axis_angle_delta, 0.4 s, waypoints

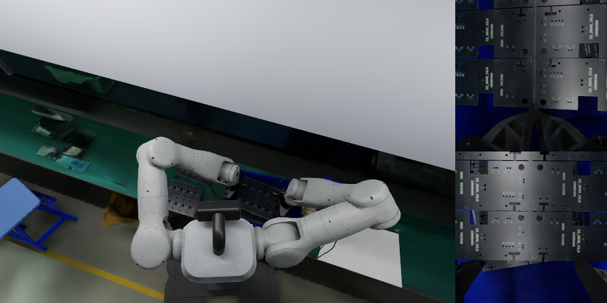R 229 -283 127, 8 17 -98, 91 -41 1, 82. L 315 -94 127, 5 -24 -97, -91 38 -14, 5. Camera -125 -15 1321, 48 -2 -88, -3 -100 1

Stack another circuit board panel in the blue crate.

right position: 0.1 0.4 -2.2; rotation: 0.96 -0.19 0.22 2.0
left position: -1.6 -1.8 -2.2; rotation: -0.65 0.47 0.59 1.5; gripper: 0.3
